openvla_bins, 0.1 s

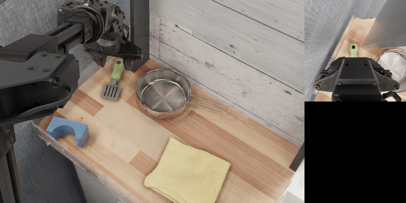R -65 -72 717, 5 32 95, 98 16 -11, 37. Camera 596, 0 -59 -81

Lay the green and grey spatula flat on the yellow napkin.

128 128 128 128 128 128 187
